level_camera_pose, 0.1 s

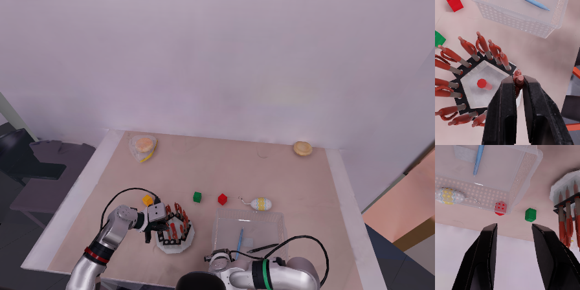R 20 783 258, 3 81 58, -98 13 -14, 31. L -169 778 343, 65 74 17, 27 -2 -96, 7. Camera 991, 1 73 69, 100 -1 0
R505696314503581558402513486031 L458694336565574517527498404007

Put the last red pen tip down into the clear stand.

R505696314503581558402513486032 L459695336565574517527498404000
